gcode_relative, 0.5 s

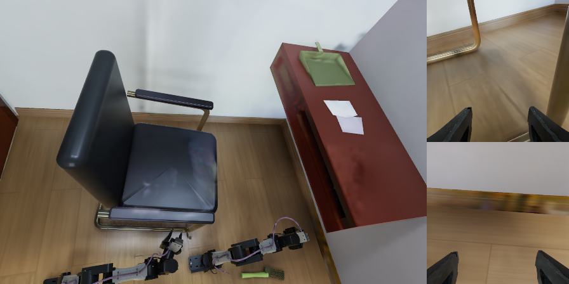R 46 -881 217, 9 -94 -33, -100 -10 0, 63. L 151 -170 184, 88 -44 -16, -46 -88 -13, 46. Camera 6 -2 1460, 46 -30 -84, -15 -95 26

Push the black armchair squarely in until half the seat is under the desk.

T1 G91 G1 X0.0 Y0.0 Z0.0 A0.0 B0.0 C0.0 S62.2
T2 G91 G1 X79.7 Y103.3 Z-33.0 A-10.8 B13.9 C-6.7 S45.7
